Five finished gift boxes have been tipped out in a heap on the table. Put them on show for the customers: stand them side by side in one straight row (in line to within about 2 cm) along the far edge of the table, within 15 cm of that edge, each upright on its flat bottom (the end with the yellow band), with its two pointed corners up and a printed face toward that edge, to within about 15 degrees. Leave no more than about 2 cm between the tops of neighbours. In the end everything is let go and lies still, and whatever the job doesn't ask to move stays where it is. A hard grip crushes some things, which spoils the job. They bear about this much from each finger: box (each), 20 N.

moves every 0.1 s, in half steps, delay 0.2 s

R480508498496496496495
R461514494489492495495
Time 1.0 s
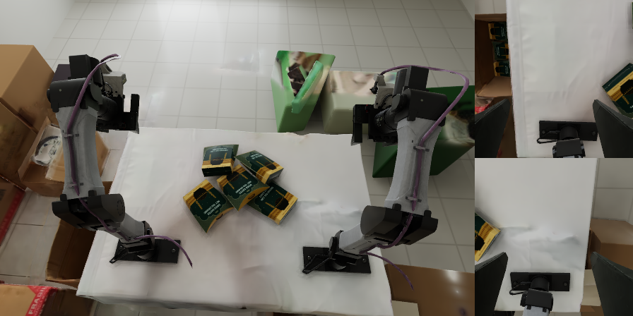C559 R594670365498588547600504496087 L415665372495588547600505501087

R416534488480484486491
R385550483476480481491
R365572479474478469491
R365584479479480460491
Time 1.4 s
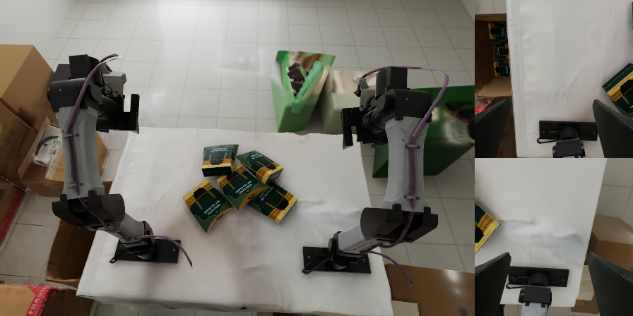C559 R584674364498592540600499507078 L415665372495588547600505501087

R366592487493482455491
R367594499504482451494
R364586510517482454500
R361580518523480455500
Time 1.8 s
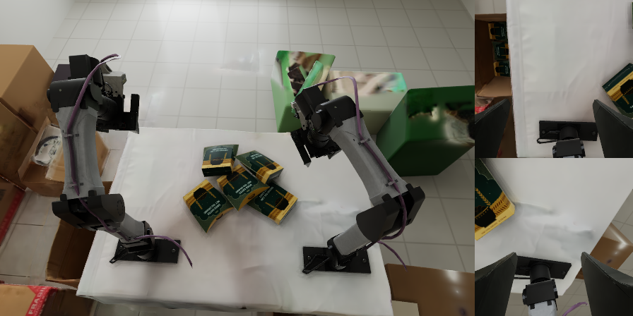C559 R557689359509596528593482532066 L415665372495588547600505501087

R359574531530478460500
R352566541532476466500
R349550556536476478500
R352542561534478484500
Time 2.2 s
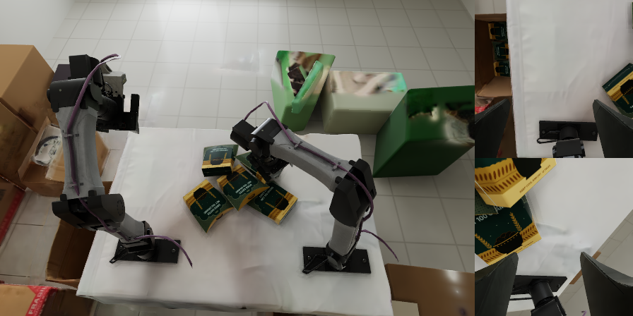C559 R532706360527590535577458548065 L415665372495588547600505501087

R387528551529484489500
R418520540525488493500
R453500528520494498500
R470486520516498502500
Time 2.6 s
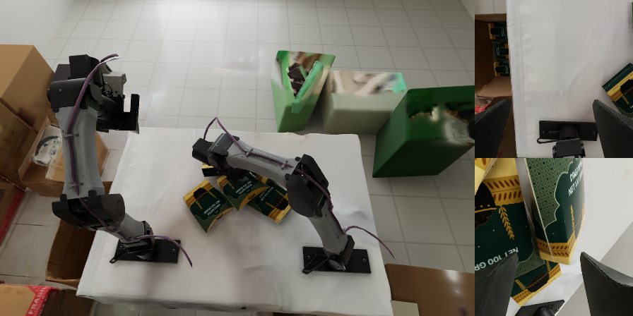C559 R512716366531582548565445553065 L415665372495588547600505501087

R480482514513498505500
R483484510508498503500
R485486508508498503500
R483488506508498503500
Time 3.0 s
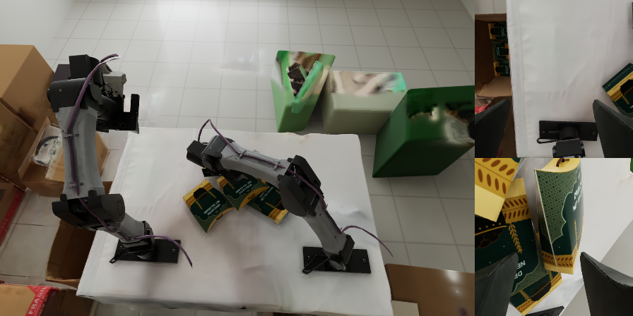C559 R508718369532579552562441552065 L415665372495588547600505501087

R488492503506498503500
R490496501
R494498503
hold
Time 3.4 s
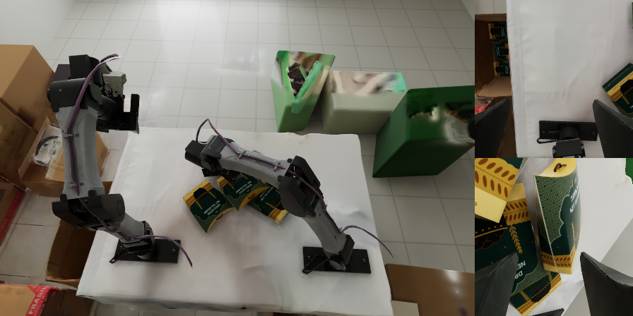C559 R506716370530578555562440551065 L415665372495588547600505501087

hold
hold
hold
R503508512
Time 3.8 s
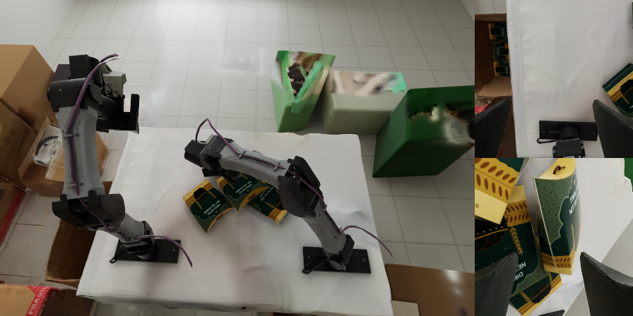C559 R506716370530578555562440550065 L415665372495588547600505501087

R509514523
R520522532
R532532535495502493500
R547540537493502489500
R548544535493502489500
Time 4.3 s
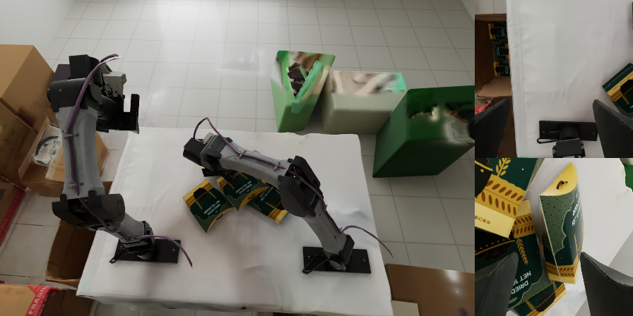C559 R503717373525577558565442550065 L415665372495588547600505501087

R545542527493500489500
R541536519493500489500
R535526510491498489495
R529518505490496487495
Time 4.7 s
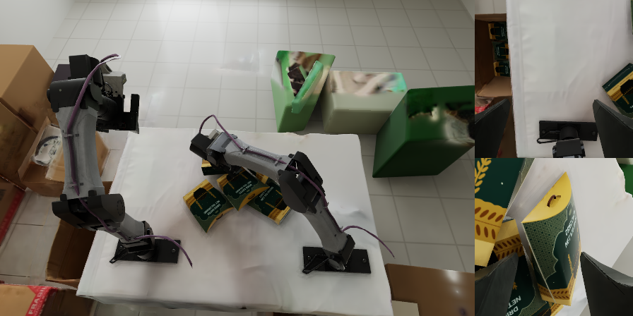C559 R507721379526577558565441549065 L415665372495588547600505501087

R527516503490494487491
R524516501490492485491
R522514501490490483491
R523514503490490483491
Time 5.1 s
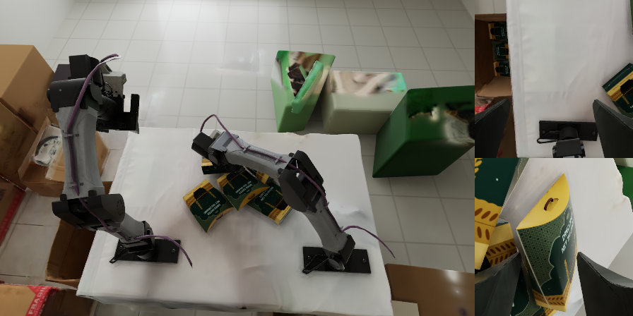C559 R508722380527577557562440551056 L415665372495588547600505501087

R521512504490490483491
R521510504490490485491
R518506502492492487491
R518504502493494489491
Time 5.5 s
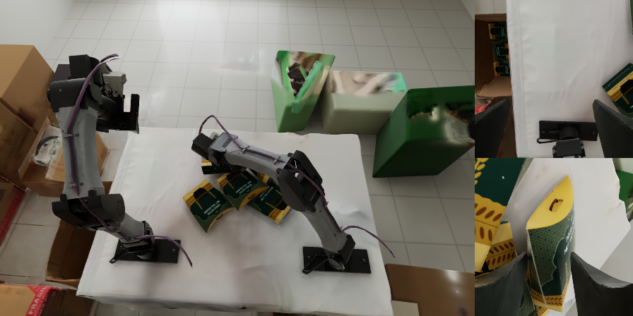C559 R508723380528578557556439556043 L415665372495588547600505501087

R518506502495496491491
R518506502495496491492
R518502502495498493495
R518500502495500493495
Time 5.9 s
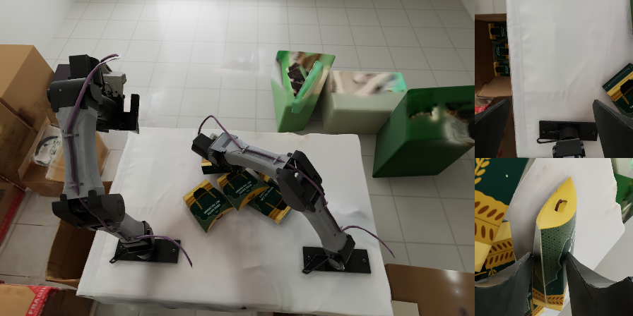C559 R508723380528578557552438559034 L415665372495588547600505501087

R514496500497500494506
R512490503
R511470505
R509448505
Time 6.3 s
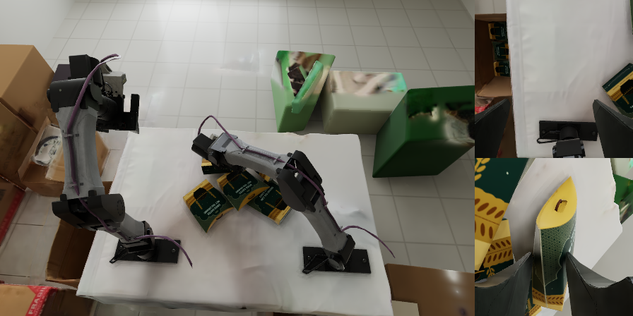C559 R509723380528578556550438560034 L415665372495588547600505501087

R505438507
R505440507
R507462505
R507480505
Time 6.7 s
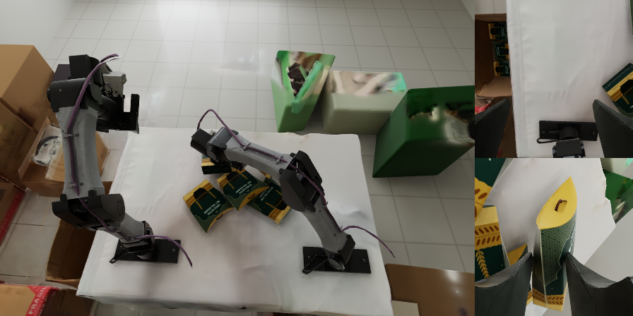C559 R509715380529578556549438561034 L415665372495588547600505501087

R508492503
R508492503
R508492503
R508494503
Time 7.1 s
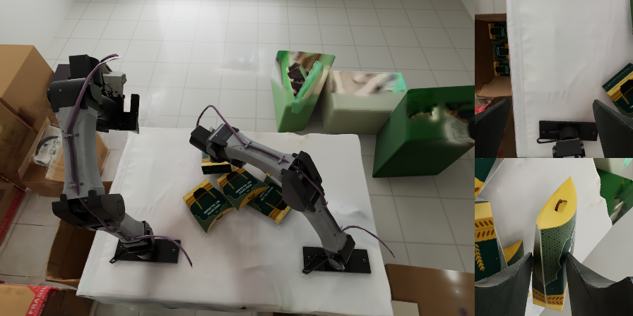C559 R509712380529577556550438560034 L415665372495588547600505501087

R507496505
R506496503
R504496504
hold
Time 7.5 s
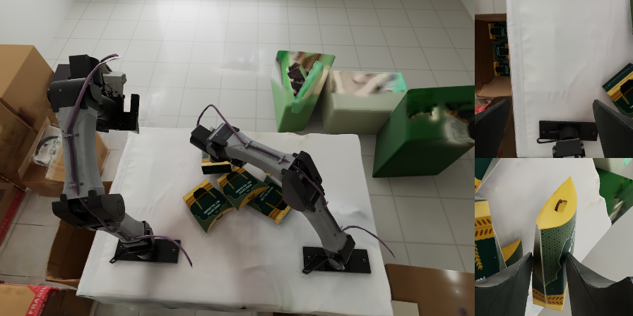C559 R510712381529577556549438561034 L415665372495588547600505501087

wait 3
R490490503501502512500
R481482506505502522500
R457454515510502549500
R434426522517504575500
R418388520519500592500
